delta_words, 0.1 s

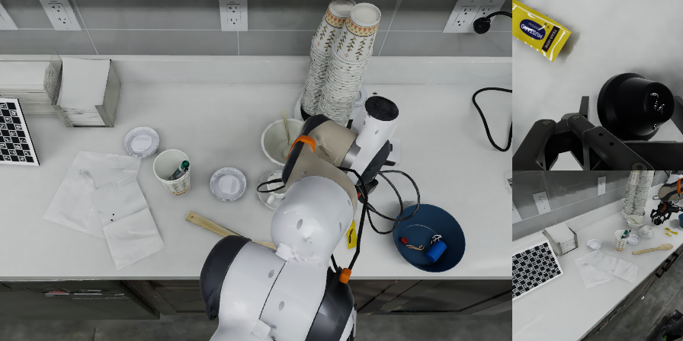R 256 1053 504, 0 100 -1, -60 0 80, 75. Camera 1075, 1 89 46, 100 -1 0

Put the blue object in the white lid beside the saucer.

R left 2 up 1 near 1 tipaway 0 open 1
